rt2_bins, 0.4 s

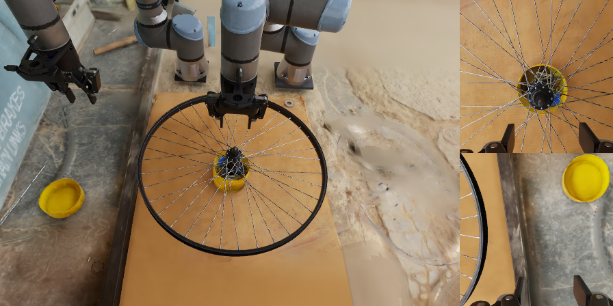R 504 -421 302, 0 0 -100, 1 -100 0, 53. L 544 -18 285, -1 0 -100, 1 -100 0, 67. Camera 1025 -19 831, -58 -1 -81, -6 100 3

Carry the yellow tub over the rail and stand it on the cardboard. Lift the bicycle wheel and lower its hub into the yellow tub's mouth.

0 128 128 128 128 128 128 103 128 128 129 128 128 128 52
